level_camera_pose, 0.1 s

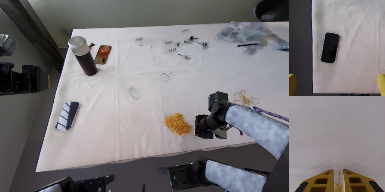R 286 571 149, 0 100 1, -21 0 -98, 7. L -303 273 184, -6 90 44, 99 0 13, 93. Camera 584, 5 86 51, 100 -6 0
R571643287500600501479500402007 L424568296494590544599500513093

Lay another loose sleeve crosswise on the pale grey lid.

R571643287500600500479500402006
